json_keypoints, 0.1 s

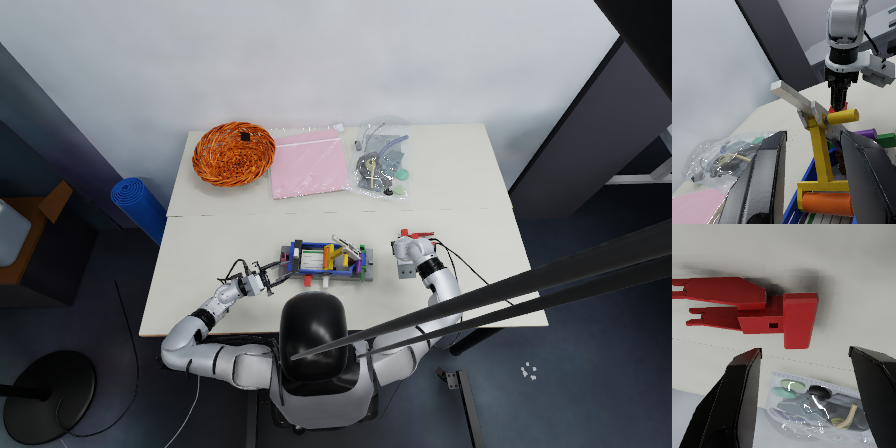R 358 -254 71, 49 -21 -85, 5 97 -22, 42. L 250 86 196, 31 -94 13, -83 -34 -45, 25. Camera -104 -33 1046, 49 -1 -87, -5 -100 -2
{"right": {"points": [299.8, -228.4, 172.2, 356.9, -284.4, 77.4, 359.9, -223.6, 63.9]}, "left": {"points": [212.4, 198.7, 180.6, 231.2, 78.2, 186.0, 268.3, 93.3, 206.3]}}

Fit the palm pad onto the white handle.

{"right": {"points": [306.5, -231.7, 156.8, 363.8, -287.6, 62.0, 366.8, -226.3, 48.5]}, "left": {"points": [212.5, 198.6, 180.6, 231.0, 77.9, 185.8, 268.9, 93.3, 206.5]}}
